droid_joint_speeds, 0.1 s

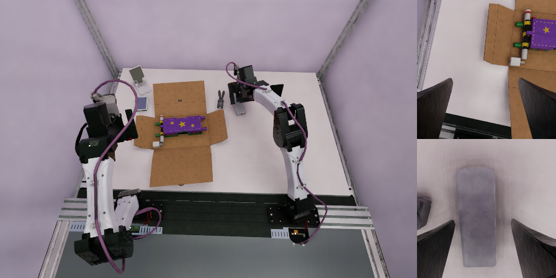R joints 20 138 114 -28 3 4, 555 -111 38, 61 16 -77, 25 -97 0, 73. L joints 13 48 58 -50 1 -1, 235 357 230, 76 17 -63, 22 -98 1, 86. Camera -187 29 930, 49 1 -87, 3 -100 0

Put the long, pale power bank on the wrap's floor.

[0.00, 0.03, -0.04, 0.08, 0.00, 0.00, 0.17, 0.00, 0.00, 0.00, 0.00, 0.00, 0.00, 0.00]
